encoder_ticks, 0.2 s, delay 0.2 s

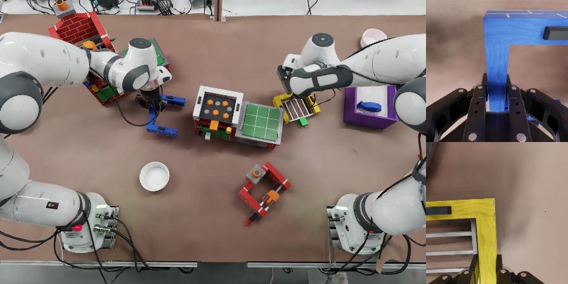R joints 20 25 1 -125 -1 150 -87, 518 -327 39, 0 0 -100, 95 32 0, 23. L joints -9 20 -20 -129 6 134 -24, 410 289 58, -24 7 -97, -18 -98 -2, 23. Camera -68 31 1063, 32 0 -95, 1 -100 0
2272,2334,2061,620,2037,3760,1062,23,1943,2280,1819,583,2115,3569,1779,23

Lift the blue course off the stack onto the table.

2272,2334,2061,620,2037,3760,1062,0,1941,2339,1824,607,2126,3595,1789,0
